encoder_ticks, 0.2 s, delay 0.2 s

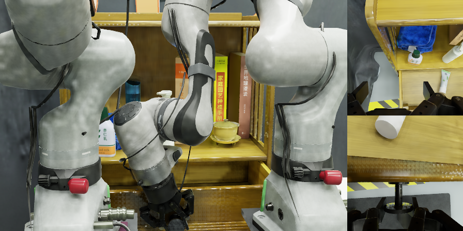R joints 17 38 35 -148 -85 135 129, 188 4 -96, 24 -34 -91, 0 -94 35, 45. L joints 4 -64 5 -161 1 126 9, 351 274 391, 49 0 -87, -5 -100 -2, 88. Camera -813 103 416, 97 -9 -22, -9 -100 0
2243,2483,2444,359,1078,3589,3519,45,2093,1320,2104,211,2064,3486,2146,88

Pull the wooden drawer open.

2245,2481,2455,347,1086,3596,3527,12,2093,1320,2104,211,2064,3486,2146,88
